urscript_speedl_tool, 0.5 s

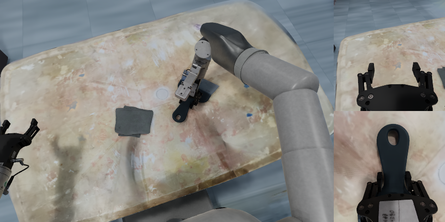R 80 798 394, -20 91 -37, -87 1 49, 42. L -413 584 217, -6 29 95, 100 -1 6, 70. Camera 820, 0 91 41, 100 0 0

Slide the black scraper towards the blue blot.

speedl(in_tool([0.000, 0.000, 0.006, 0.00, 0.01, 0.00]), a=5) # right
rq_move(0) # right
speedl(in_tool([0.000, 0.000, 0.000, 0.00, 0.00, 0.00]), a=5) # left
rq_move(0) # left
